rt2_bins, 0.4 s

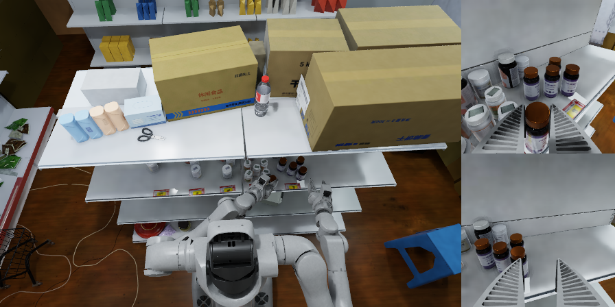R 389 -455 161, 86 -22 -46, -25 -97 0, 54. L 446 -241 112, 65 -57 -51, -66 -75 0, 40. Camera -159 4 1304, 55 -2 -84, -5 -100 -1

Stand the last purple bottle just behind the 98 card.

0 128 128 128 128 128 128 139 144 96 127 128 126 121 185
